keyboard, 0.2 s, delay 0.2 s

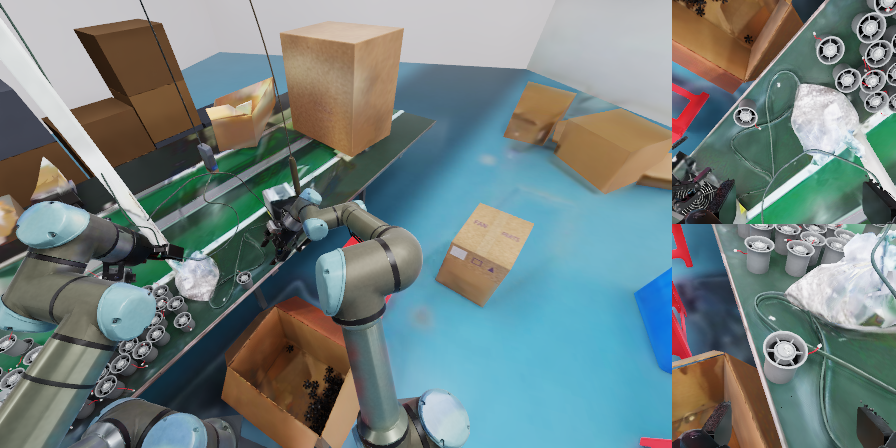R -290 842 646, -63 73 -26, -53 -15 84, 87. L -468 565 427, -6 89 45, -100 -3 -8, 88. Camera 970, -2 72 69, 100 2 0

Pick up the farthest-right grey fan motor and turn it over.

R> a15 f13 s10 k2 e1 l1
